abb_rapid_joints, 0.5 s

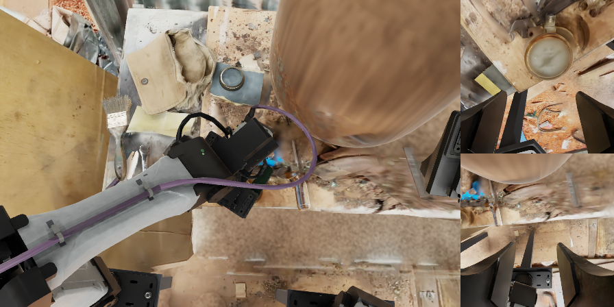R joints -20 65 90 -78 -12 -15, 222 -281 317, 63 -1 -78, -1 -100 0, 49. L joints -46 88 59 -44 -6 -19, 210 22 87, 28 -14 -95, -45 -89 -1, 82. Camera 55 1 778, 32 2 -95, 11 -99 1
T_ROB_R: MoveAbsJ [-19.8,65.3,90.3,-77.5,-11.9,-14.7], vmax, fine, tool0;
T_ROB_R: g_MoveTo 49.2;
T_ROB_L: MoveAbsJ [-46.3,88.4,59.4,-43.7,-6.5,-18.6], vmax, fine, tool0;
T_ROB_L: g_MoveTo 81.6;

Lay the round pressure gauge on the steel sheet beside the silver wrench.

T_ROB_R: g_MoveTo 49.6;
T_ROB_L: MoveAbsJ [-46.9,89.3,61.3,-43.2,-6.6,-18.4], vmax, fine, tool0;
T_ROB_L: g_MoveTo 82.3;
